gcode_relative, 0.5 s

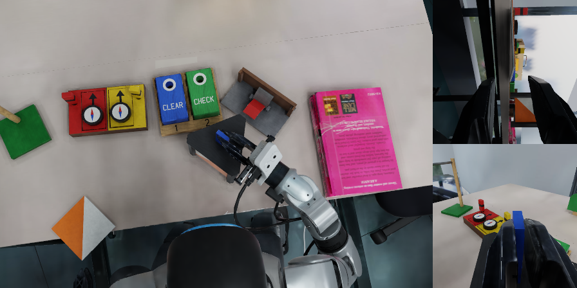R 262 -31 186, 68 73 2, 73 -68 -1, 8. L 36 295 0, 100 -6 0, 0 0 100, 28. Camera 81 0 921, 22 -2 -97, -10 -100 0

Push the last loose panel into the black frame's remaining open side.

T1 G91 G1 X-0.3 Y-1.0 Z-12.6 A0.0 B0.2 C0.2 S0.0
T2 G91 G1 X0.0 Y0.0 Z0.0 A0.0 B0.0 C0.0 S26.8
